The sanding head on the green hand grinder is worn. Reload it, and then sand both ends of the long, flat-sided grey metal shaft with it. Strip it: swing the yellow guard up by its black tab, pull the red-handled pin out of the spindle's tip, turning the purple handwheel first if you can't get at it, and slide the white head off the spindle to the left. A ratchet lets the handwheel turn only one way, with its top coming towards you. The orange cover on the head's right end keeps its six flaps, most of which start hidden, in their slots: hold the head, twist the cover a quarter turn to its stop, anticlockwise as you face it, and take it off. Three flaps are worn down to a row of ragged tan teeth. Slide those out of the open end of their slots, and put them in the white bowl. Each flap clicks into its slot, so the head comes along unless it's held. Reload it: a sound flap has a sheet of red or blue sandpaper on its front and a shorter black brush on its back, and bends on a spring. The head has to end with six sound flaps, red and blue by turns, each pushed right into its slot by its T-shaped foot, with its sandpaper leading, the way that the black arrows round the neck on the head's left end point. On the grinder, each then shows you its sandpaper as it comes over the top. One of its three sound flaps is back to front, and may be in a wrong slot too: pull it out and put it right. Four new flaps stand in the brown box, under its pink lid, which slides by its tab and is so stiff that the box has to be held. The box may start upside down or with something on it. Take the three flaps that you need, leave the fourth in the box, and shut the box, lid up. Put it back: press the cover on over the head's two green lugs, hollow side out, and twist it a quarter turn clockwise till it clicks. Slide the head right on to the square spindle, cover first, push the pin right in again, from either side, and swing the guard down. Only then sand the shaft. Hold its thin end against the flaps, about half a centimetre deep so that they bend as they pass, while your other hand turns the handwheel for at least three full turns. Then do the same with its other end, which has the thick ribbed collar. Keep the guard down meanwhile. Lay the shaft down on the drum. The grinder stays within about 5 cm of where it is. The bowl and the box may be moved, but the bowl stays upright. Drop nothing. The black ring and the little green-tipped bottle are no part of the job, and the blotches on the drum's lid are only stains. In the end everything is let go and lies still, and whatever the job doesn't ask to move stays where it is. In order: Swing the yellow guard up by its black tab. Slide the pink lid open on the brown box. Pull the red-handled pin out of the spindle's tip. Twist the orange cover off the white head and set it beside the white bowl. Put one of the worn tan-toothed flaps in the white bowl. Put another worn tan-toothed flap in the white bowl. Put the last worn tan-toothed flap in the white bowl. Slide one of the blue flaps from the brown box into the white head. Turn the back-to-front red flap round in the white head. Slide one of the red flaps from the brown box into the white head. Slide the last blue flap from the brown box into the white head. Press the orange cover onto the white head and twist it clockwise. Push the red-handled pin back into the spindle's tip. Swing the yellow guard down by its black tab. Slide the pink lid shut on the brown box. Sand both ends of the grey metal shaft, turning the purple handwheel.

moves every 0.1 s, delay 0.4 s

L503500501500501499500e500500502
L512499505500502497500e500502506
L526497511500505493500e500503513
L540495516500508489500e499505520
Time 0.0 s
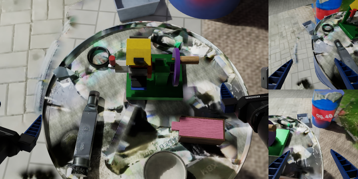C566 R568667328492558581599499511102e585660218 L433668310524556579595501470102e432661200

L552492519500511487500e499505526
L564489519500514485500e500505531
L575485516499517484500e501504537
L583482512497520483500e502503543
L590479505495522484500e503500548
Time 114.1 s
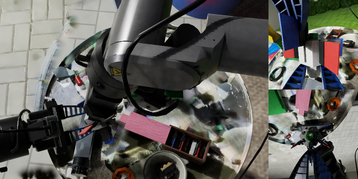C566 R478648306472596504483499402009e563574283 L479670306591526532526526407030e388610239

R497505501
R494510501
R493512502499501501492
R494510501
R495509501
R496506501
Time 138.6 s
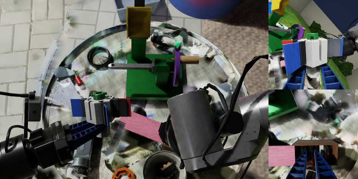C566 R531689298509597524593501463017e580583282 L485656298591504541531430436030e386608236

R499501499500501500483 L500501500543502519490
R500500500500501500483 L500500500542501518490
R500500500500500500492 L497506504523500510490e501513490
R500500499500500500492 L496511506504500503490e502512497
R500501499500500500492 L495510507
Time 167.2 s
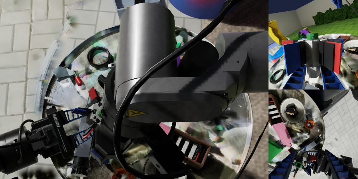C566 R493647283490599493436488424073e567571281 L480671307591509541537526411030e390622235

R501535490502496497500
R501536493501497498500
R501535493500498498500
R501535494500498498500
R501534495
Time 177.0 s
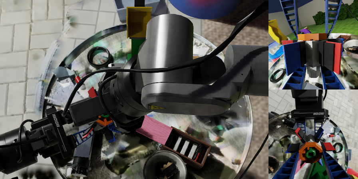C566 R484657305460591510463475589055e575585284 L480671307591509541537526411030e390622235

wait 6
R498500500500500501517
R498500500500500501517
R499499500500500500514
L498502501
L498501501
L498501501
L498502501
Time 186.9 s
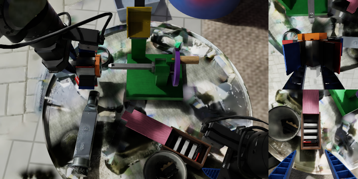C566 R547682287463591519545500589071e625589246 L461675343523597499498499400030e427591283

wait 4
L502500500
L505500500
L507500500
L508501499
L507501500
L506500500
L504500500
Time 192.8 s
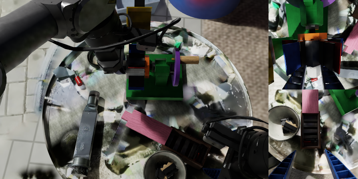C566 R547682287463591519546500589071e625589246 L493675343523597499498499400030e446592288

L503500500
hold
hold
hold
hold
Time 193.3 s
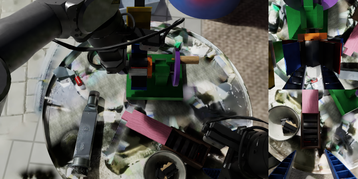C566 R547682287463591519546500589071e625589246 L495675343522597499498499400030e448592288

hold
L501500499499500500515
L501500499499500500515
L501500499500500500513
L497501500
L497501500
L496501500
L496501500
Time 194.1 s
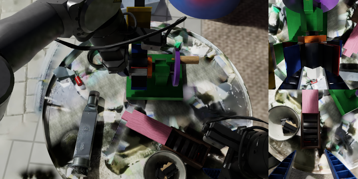C566 R547682287463591519546500589071e625589246 L496675342523597498498499400043e448592288

L491501501
L486501501
L484501501
L486502500
L487502499
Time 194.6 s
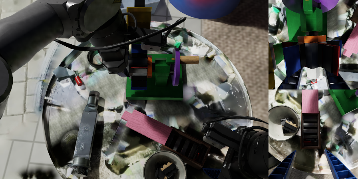C566 R547682287463591519546500589072e625589246 L496675342523597498498499400044e448592288

L488502499
L488503499
L488503499
L489503499
L490502499
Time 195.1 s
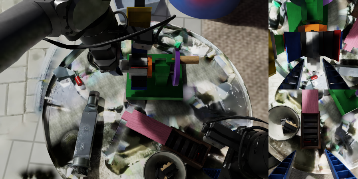C566 R547682287463591519546500589072e625589246 L491674343524597499498499400044e444591288

L490503499
L490503500500500501488
L491503499500500501488
L491502499499500501493
L491502499
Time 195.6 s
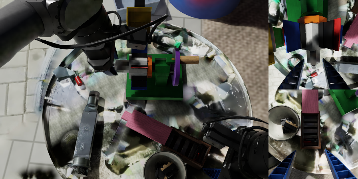C566 R547682287463591519546500589072e625589246 L488674343524597499498499400044e442591287

L491502500
L492502500
L491502499
L491502499
L492502499
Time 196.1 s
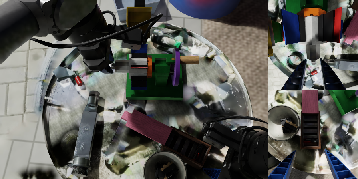C566 R547682287463591519546500589072e625589246 L485674343523597498498499400033e440591287

L494502499
L495502499
L496502499
L496502499
L496502499
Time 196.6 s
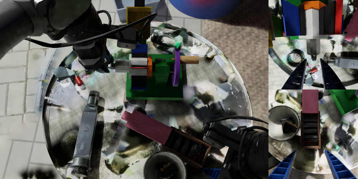C566 R547682287463591519546500589072e625589246 L482674343523597499498499400033e439590287

L497502499
L497502499
L497502499
L497502499
L497502499
L497502499
L497501499
L498501499
hold
L497503500501502501500e498501500
L491508499503509503500e496502499
L485514498505517506500e494504499
L479519498506523509500e493507499
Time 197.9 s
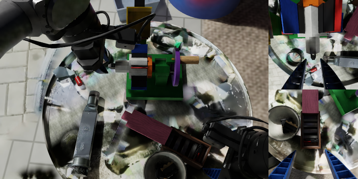C566 R547682287463591519546500589072e625589246 L482674343523597498498499400033e438591287

L476521498507528510500e491509498
L475521499507532511500e489509498
L475520500507534511500e489509497
L478517501506533511500e489509497
L481514502506531510500e489509497
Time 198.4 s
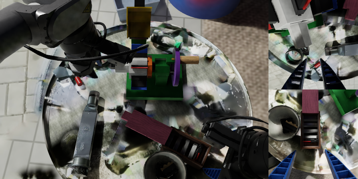C566 R547682287463591519546500589072e625589246 L474681342512599501469505405033e436593286

L487511503505527508500e491507497
L490508503503520507500e494506498
L495504502502512504500e497504499
L499501500501504501500e498501499
hold
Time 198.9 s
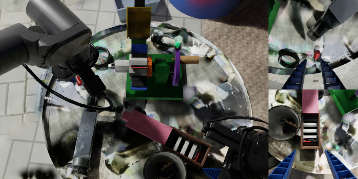C566 R547682287463591519546500589072e625589246 L462689344495599512420503440033e430597285

hold
hold
hold
L499506501500502500500
L499512502500504500500
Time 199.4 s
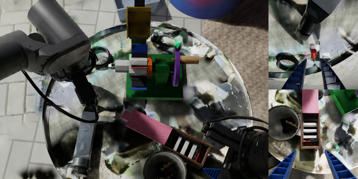C566 R547682287463591519546500589072e625589246 L460691344492599515412500452033e429598284

L498509501
L498510499
L499513500
L499516499
L499510499
L499504499
L499501500500500500468
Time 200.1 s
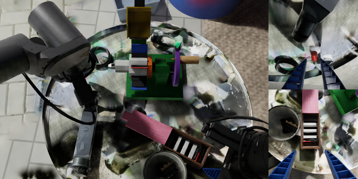C566 R547682287463591519546500589072e625589246 L460695345493598516410501455033e429600284

L499501500500500500468
L499501500500500500482
L499501500500500501487
L499501499500500501487
L499501499499500500487
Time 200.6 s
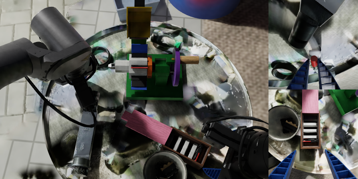C566 R547682287463591519546500589072e625589246 L460698345493599516410501455016e430602285

L499495499
L499489499
L500484501
L501486501
L501486501
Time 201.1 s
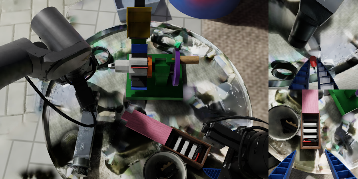C566 R547682287463591519546500589072e625589246 L460698345493599515410500456014e430602285

L501485501
L501484501
L501485500
L502485500501499499490
L502485501
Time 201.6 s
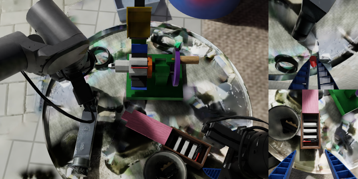C566 R547682287463591519546500589072e625589246 L459692344493599515411500455014e429599284

L502484501500500498490
L502485501
L503485500500499497490
L504485500500499495490
L504484501500498495490
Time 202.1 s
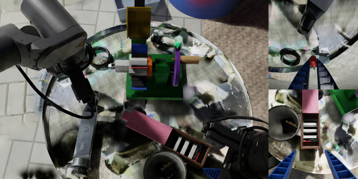C566 R547682287463591519546500589072e625589246 L460684344494599515411501454014e427595283

L504485500500498496490
L508487500499498491490
L510488500499496487490
L506492500499496489490
L508494499499496488490
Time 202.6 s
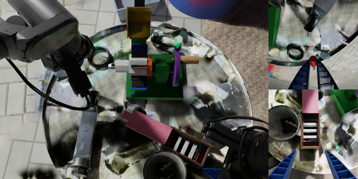C566 R547682287463591519546500589072e625589246 L461677344500599515412507452014e424592282

L512494499499495484490
L512493499498494482490
L512493498498494482490
L511493499499493483490
L511494499498494483490
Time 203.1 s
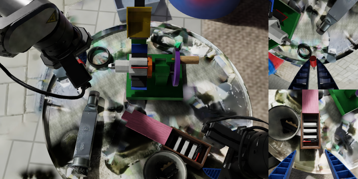C566 R547682287463591519546500589072e625589246 L466672344521597514419525447014e418592279

L512493498498495482490
L511493500498494482490
L511494499498494483490
L511494499499493483490
L511493498499494482490
